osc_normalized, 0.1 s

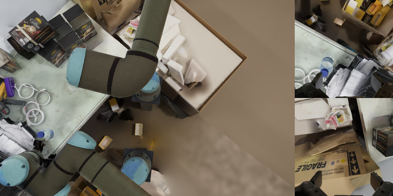R 164 -659 377, 31 -20 -93, 79 60 13, 88. L 390 186 292, 27 1 -96, 4 100 2, 87. Camera -33 43 1172, 2 -17 -99, -99 -13 0

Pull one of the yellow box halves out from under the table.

[-0.187, -0.077, -0.032, 0.021, -0.010, -0.096, -1.00, -0.015, -0.077, -0.118, 0.024, 0.053, -0.017, -1.00]
